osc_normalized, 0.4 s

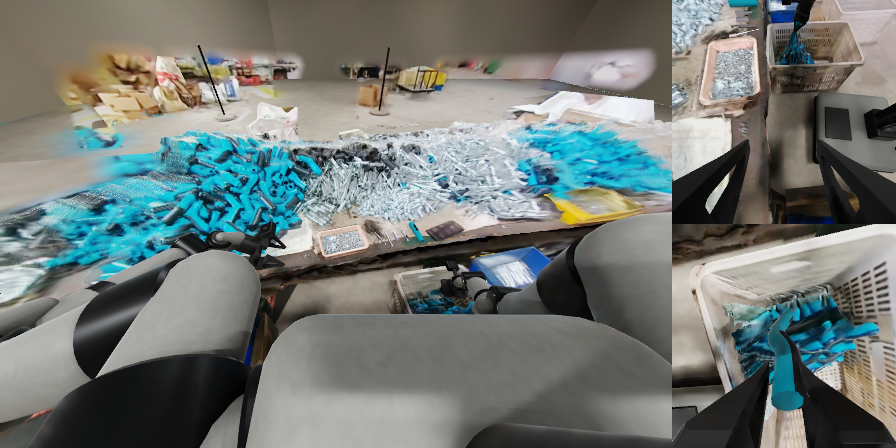R 433 -420 473, 32 -4 -95, -7 -100 3, 29. L 423 242 754, 9 -76 -64, -99 -12 0, 67. Base. Camera 64 61 1273, 70 0 -72, 0 -100 0

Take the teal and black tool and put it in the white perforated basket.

[0.069, 0.092, -0.224, 0.041, -0.001, 0.012, 1.00, -0.009, 0.011, -0.059, 0.004, 0.011, 0.007, -0.49, 0.001, 0.001, 0.001]
